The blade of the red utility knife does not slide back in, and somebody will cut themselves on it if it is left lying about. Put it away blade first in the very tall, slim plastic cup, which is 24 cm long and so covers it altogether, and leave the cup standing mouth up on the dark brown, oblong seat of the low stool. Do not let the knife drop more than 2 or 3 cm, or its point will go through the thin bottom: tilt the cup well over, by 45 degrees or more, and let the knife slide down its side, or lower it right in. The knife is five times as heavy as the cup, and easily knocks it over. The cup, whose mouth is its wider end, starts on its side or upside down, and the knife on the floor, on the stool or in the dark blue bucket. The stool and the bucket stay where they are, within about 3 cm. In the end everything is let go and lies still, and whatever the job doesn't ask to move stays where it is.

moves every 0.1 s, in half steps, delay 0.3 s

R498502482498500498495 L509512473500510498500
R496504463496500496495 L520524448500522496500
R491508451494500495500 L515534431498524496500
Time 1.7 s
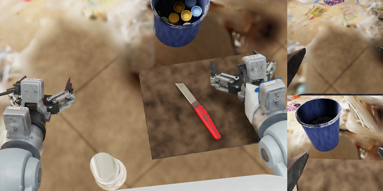C575 R549742338482557580597499523102e594686192 L443744326504559581600499496102e434690175

R489506451491498493487 L513536431501524494500e439450463
R489506449489498491488e522480486 L511536431501524494500e441450468
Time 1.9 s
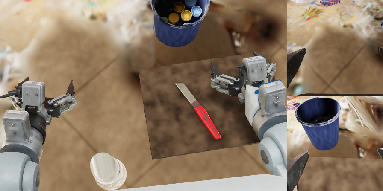C575 R550742334483558579597498522098e594685190 L445746322512558581599497487102e431687172

R490500457491498491491e525480493 L509538433500524498500
R487504452489494493483 L507536434502524496500
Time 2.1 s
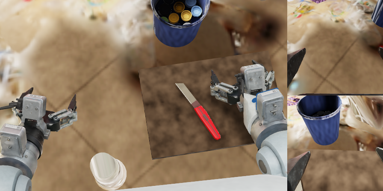C575 R549744329485562577597496523094e595683188 L447748315521556580597494478102e425682168

R489502449487494493485 L503538430502524496500
R493502453489496493490 L499536436502522496500
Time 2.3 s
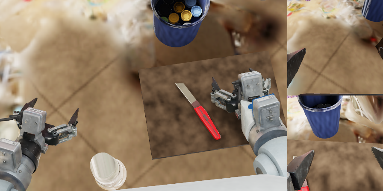C575 R549744326486564576597493523086e597682187 L449750310527555579596493472102e421679166

R493496453489496493485 L501534436502524496500
R493498447487494493487e540472500 L499536434504526496500
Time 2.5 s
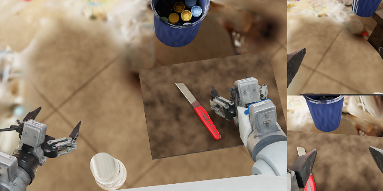C575 R548745319487569571596491526073e598680185 L450754302537552576592492460102e416674164

R492494457490494495491e547470509 L496534441504520496500
R493494455490492495490 L496536439504520496500
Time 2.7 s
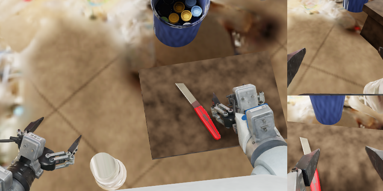C575 R547745316488571569596490527069e600678185 L451756298543551574588492454102e413672164

R494492445488490497492 L503536432507526495500
R497492453490492499494 L498534445502520496500
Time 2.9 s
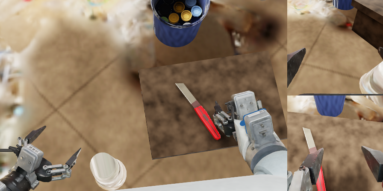C575 R547745311489575566595489529059e603676184 L451758292551548572584492446102e410670164

R499490456490492497500e572452538 L499534448504520496500
R498488445486490497500e580442547 L506532440511528495500
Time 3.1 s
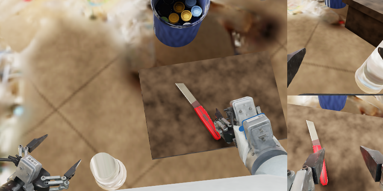C575 R546744304488578561594489533052e608672185 L452762284560544567577492436102e408669165

R496488459490488497500 L499534450506520497500
R494496461492490501500 L502532460504518496500
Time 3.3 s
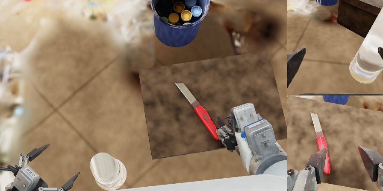C575 R547744301487580559593490535051e613668187 L452764280564542564573492432102e407669167

R494506457490490501500 L514528459509522495500
R496506463490490501500e546460543 L510530465506518497500e514528522
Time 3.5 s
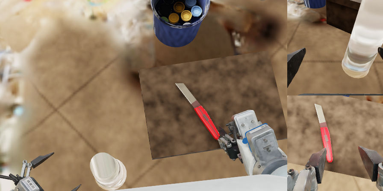C575 R547742295486583554591490539051e621662192 L453767273571538559565494425102e405671170

R498504480494494501500e545466553 L504522476502510498500e519522508
R496510500498494500500 L510514497504508498500
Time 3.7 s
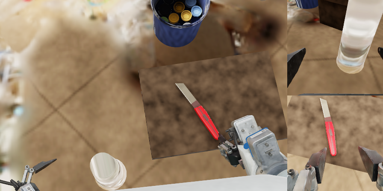C575 R546743291483585550590492543051e625658194 L455769269577534554558496419102e405673172

R491518505496494502500 L515512508506510499500
R495520508494496499500e519498550 L521510508504510498500
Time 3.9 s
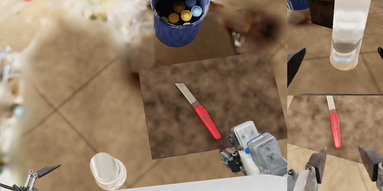C575 R546743288482586548589494545051e628656197 L456772266580533550555496416102e406676174

R499516508496496500500e524492557 L518510502502508498500
R497512508 L514506501504506498500e521522510
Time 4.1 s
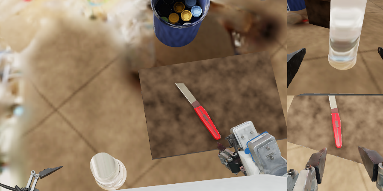C575 R545745288481586547588495547051e630655200 L457772267581532549552497415102e407677175

R498514504498496502500 L514508501504506498500e525522509
R495512506496496502500e516492544 L511506507502504498500
